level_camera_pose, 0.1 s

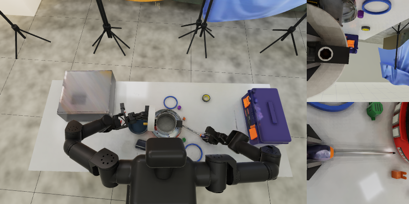R 388 1382 283, -43 87 25, 49 0 87, 30. L -55 1202 402, 96 4 27, 2 -100 8, 34. Camera 1404, 0 92 38, 100 0 0
R597845321457587525549500587030 L486800350596504527502400508034

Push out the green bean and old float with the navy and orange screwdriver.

R602836319456587523547500588000 L486800350596504527502400508000
